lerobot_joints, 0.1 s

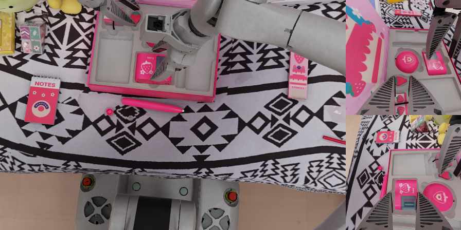R joints 32 -39 -98 -107 47 -51 39, 438 23 92, -8 38 -92, 100 4 -6, 64. L joints -28 39 99 -62 -38 8 -67, 561 97 86, -11 -53 -84, -99 6 9, 36. Base. Camera 130 -47 1084, 18 2 -98, 10 -100 0
{"right_j1.pos": 32.0, "right_j2.pos": -39.0, "right_j3.pos": -97.9, "right_j4.pos": -106.8, "right_j5.pos": 47.0, "right_j6.pos": -50.8, "right_j7.pos": 39.4, "right_grip.pos": 54, "left_j1.pos": -27.6, "left_j2.pos": 39.3, "left_j3.pos": 98.8, "left_j4.pos": -62.2, "left_j5.pos": -37.6, "left_j6.pos": 8.2, "left_j7.pos": -67.0, "left_grip.pos": 30, "forward.pos": 0.0, "left.pos": 0.0, "turn_left.pos": 0.0}

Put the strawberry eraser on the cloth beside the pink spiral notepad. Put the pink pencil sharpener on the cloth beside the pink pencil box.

{"right_j1.pos": 31.9, "right_j2.pos": -38.8, "right_j3.pos": -97.9, "right_j4.pos": -106.7, "right_j5.pos": 47.0, "right_j6.pos": -50.8, "right_j7.pos": 39.4, "right_grip.pos": 54, "left_j1.pos": -27.6, "left_j2.pos": 39.3, "left_j3.pos": 98.8, "left_j4.pos": -62.1, "left_j5.pos": -37.6, "left_j6.pos": 8.2, "left_j7.pos": -67.0, "left_grip.pos": 31, "forward.pos": -0.1, "left.pos": -0.1, "turn_left.pos": 0.0}
